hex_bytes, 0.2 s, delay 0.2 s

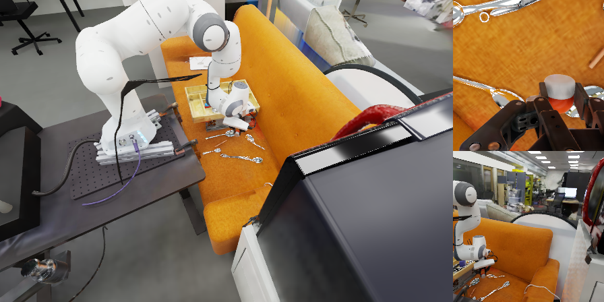R 70 923 800, 0 100 -1, -93 0 36, 32. Camera 1038, 0 81 58, 100 0 0

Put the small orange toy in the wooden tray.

802803805800800800FF8
